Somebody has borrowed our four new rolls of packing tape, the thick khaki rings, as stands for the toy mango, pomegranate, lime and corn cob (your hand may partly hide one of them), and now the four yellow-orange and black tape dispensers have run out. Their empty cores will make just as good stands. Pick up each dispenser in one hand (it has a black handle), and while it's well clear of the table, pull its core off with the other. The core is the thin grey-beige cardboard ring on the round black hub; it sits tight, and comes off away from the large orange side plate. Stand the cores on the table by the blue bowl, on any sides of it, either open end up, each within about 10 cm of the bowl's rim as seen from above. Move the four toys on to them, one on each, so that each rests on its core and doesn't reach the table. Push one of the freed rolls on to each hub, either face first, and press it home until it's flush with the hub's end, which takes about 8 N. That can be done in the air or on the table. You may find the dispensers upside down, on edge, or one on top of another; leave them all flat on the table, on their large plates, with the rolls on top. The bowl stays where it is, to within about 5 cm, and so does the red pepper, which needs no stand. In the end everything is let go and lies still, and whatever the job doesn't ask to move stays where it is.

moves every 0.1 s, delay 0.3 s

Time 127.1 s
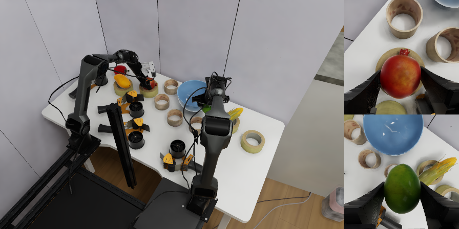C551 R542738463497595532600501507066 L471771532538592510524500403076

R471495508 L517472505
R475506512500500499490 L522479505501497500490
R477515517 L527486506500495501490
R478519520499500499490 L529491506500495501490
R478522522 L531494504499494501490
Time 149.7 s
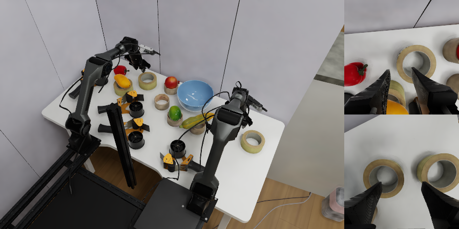C551 R585764459517598512559500419068 L458763553512597522587501450044

hold
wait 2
R500511501 L499512501498500501500
R500520502 L499521502496500502500
R499522502 L499523502496500502500
R499522500 L499522500497500502500
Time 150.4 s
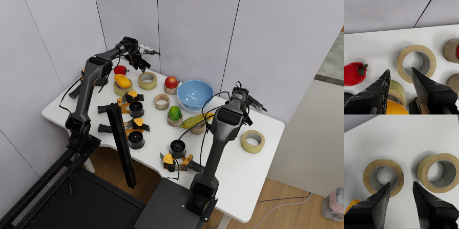C551 R585764459517598513559500419046 L458764554512597522587501450044

R499518499 L500518500
R499515499 L501514501
R500511498 L501510502
R500509498 L501510501
R500509498 L500510501
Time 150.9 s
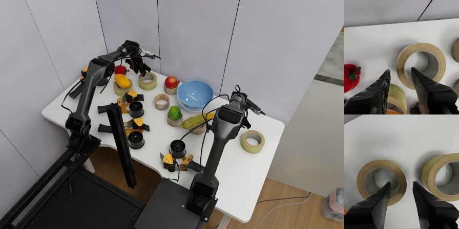C551 R585773460516598513559501420046 L458772554510598517587500450044

R500510498 L500511501
R500511498 L500512500
R500511497 L500512500
R500508497 L500509501
R501504497 L501505501
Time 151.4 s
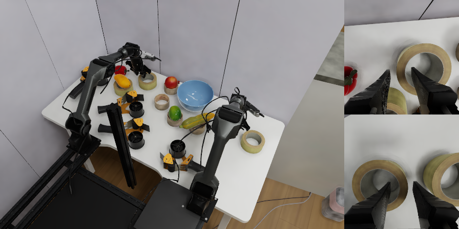C551 R585776460516598513559501419046 L458776554510598517587500450044

R501502498 L501503501
R501501498
R501501498
R501501498
R500501498
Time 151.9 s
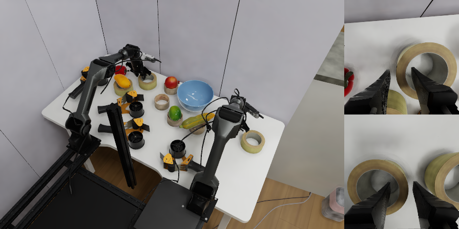C551 R584778460516598513559501419046 L458778554509598517587500450044

R500501498
R499501498
hold
hold
hold
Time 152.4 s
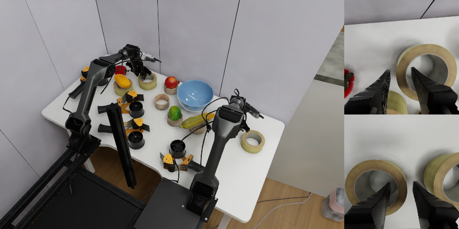C551 R585778460516598512559500419046 L458778554510598518587501450044

hold
R500500501500500500460 L499500500499500500460
R500499501500500500460 L499500500499500500460
R500499501500500500470 L500499500500500500471
R500499500500500500482 L500499500500500500481
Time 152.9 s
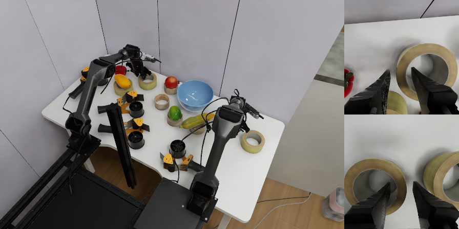C551 R585778459516598512559500419031 L458778554510598518587501450029

R500499500500500500482 L500499499499500500481
R500500500500500500482 L500499500500500500481
R500485500
R501470501
R501466501
R501455504504499499490
R501449506507499498490
R500447506508499498490
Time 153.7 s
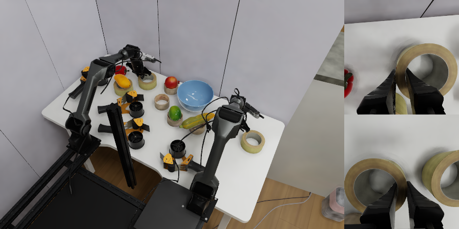C551 R585775458516598509559498419019 L458778554510598518587500450020

R500446506510499497490
R500445505511499497490
R499445505511499496490
R499457505509499497490
R495457506510498497490
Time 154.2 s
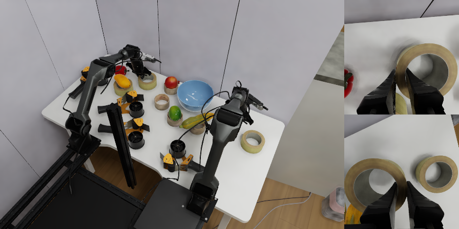C551 R586758459519597517560502420019 L458778554510598518587500450020

R491454507511496496490
R490456506511496497490
R478462510510492497490
R467469513509489497490
R471478511506490498490
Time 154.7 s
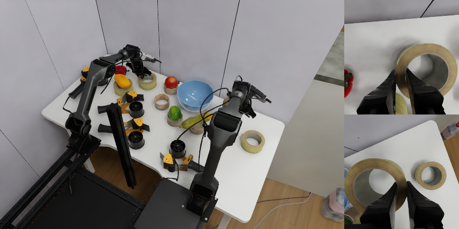C551 R585743460524593528562507422019 L458778554510598518587500450020

R468486513505489499490 L499488500
R464492515504487499490 L499476500502500499490
R459495517504485499490 L499465501503499499490
R468493514505489499490 L500468503504499498490
R468493513505489499490 L498464506507498497490
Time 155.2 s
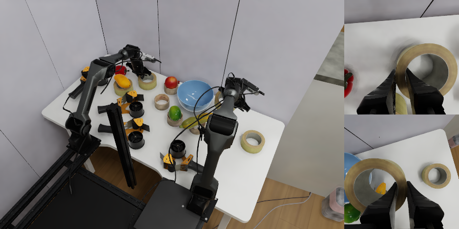C551 R574738463521592533572508431019 L457778553509598516587500450020

R464494513505488500490 L494461507508498496490
R458495514504486499490 L490456508509497496490
R467493512504489499490 L492464509508497496490
R466494510504489500490 L489463510509496496490
R463496509504487499490 L485461509509495496490
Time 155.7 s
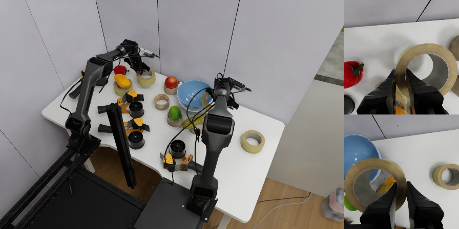C551 R559741467516592536583507445019 L456766553511597520587501451020

R457498509504485499490 L481457509510494495490
R465496508504488499490 L485463510509495496490
R466496506504488499490 L482466510509494496490
R463497505504487500490 L478468508508493496490
R457498504504485499490 L472466508508492496490
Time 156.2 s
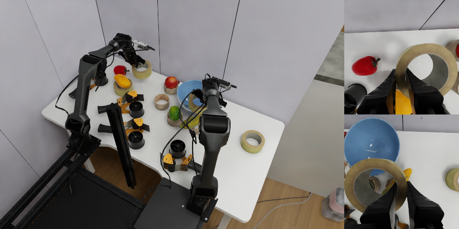C551 R544743469510592538591507459019 L449753555513595529589502455020

R466496504504488499490 L478471508508493497490
R465496503504488500490 L475474508507492497490
R463497501504487500490 L471477506506491497490
R457498500504485499490 L466477504505490497490
R466496500504488500490 L472479506505491497490
